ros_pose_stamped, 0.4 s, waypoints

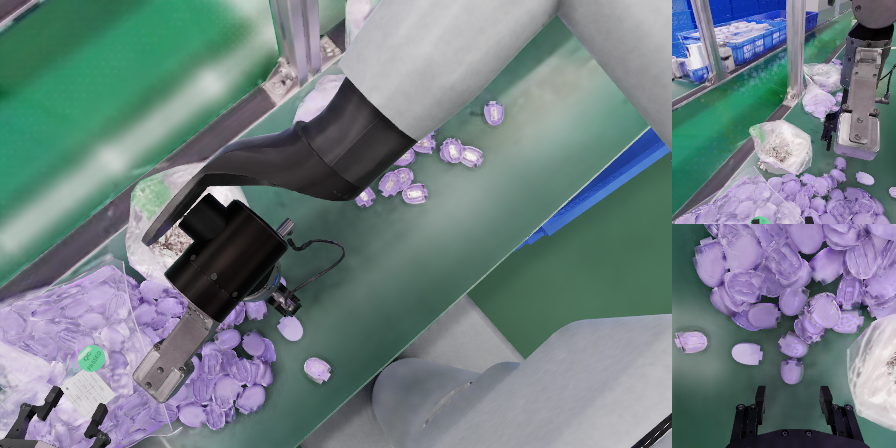R 293 59 57, -1 -1 -100, 99 13 -1, 52. L 314 288 138, 45 -79 -43, -87 -49 0, 44. Camera 200 41 760, 14 -13 -98, -66 -75 1
right_pose: {position: {x: 0.2927, y: 0.0595, z: 0.0572}, orientation: {x: 0.660, y: 0.751, z: -0.006, w: 0.000}}
right_gripper: {position: 0.0519}
left_pose: {position: {x: 0.3137, y: 0.2879, z: 0.1381}, orientation: {x: 0.730, y: -0.425, z: 0.463, w: 0.269}}
left_gripper: {position: 0.0436}

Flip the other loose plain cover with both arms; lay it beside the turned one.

right_pose: {position: {x: 0.2944, y: 0.0578, z: 0.0100}, orientation: {x: 0.651, y: 0.759, z: -0.001, w: 0.002}}
right_gripper: {position: 0.0385}
left_pose: {position: {x: 0.3138, y: 0.2877, z: 0.1380}, orientation: {x: 0.730, y: -0.426, z: 0.463, w: 0.268}}
left_gripper: {position: 0.0437}
